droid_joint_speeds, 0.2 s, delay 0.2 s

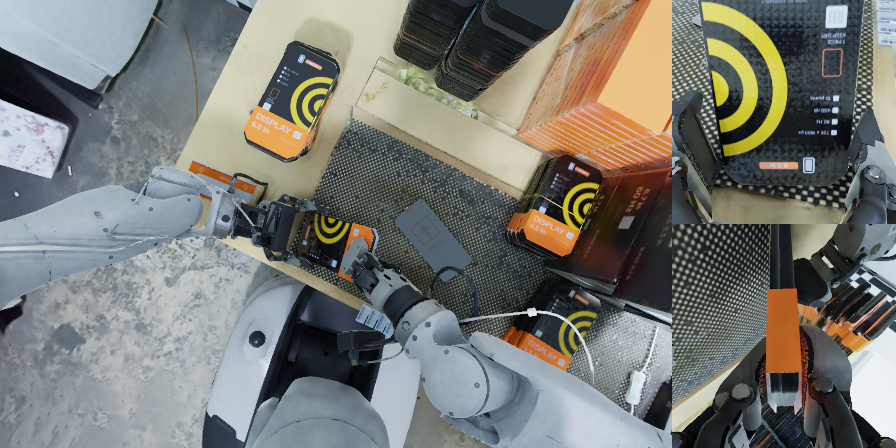R joints -40 -51 0 -119 -146 -40 11, 289 62 107, 35 65 -67, -3 72 69, 14. L joints 38 -40 13 -75 68 -23 48, 288 125 39, 5 -95 -30, -100 -4 -4, 91. Camera 337 107 708, -2 -1 -100, 30 -95 0

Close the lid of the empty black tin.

[-0.01, -0.02, 0.00, 0.01, 0.00, -0.01, 0.01, 0.92, 0.00, 0.00, 0.00, 0.00, 0.00, 0.00, 0.00, 0.39]
